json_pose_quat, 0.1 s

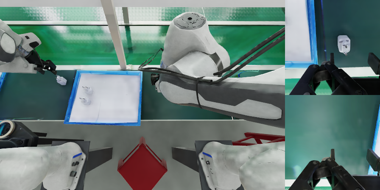R 322 -105 180, -1 0 -100, 2 100 0, 61. L 430 513 132, 0 0 -100, 3 100 0, 64. Camera 71 3 713, 36 -1 -93, 0 -100 0
{"right": {"position": [0.322, -0.105, 0.180], "rotation": [0.003, -0.011, -1.000, 0.002], "gripper": 0.061}, "left": {"position": [0.430, 0.513, 0.132], "rotation": [0.002, -0.017, -1.000, 0.002], "gripper": 0.064}}

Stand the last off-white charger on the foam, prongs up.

{"right": {"gripper": 0.060}, "left": {"position": [0.430, 0.512, 0.104], "rotation": [0.002, -0.023, -1.000, 0.002]}}
